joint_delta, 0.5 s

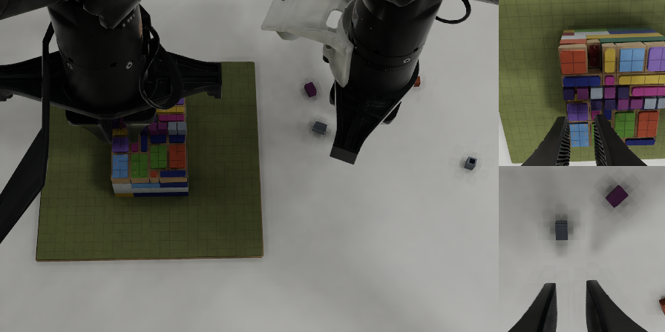R joints 30 114 -71 -3 50 -34, 312 -122 48, -1 0 -100, 92 -40 -1, 17. L joints -38 112 -74 1 56 -39, 288 81 75, -2 0 -100, 0 -100 0, 14. Camera -22 14 680, 41 -6 -91, -4 -100 4

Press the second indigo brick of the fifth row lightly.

R500500500500500500499 L505497512500492506499
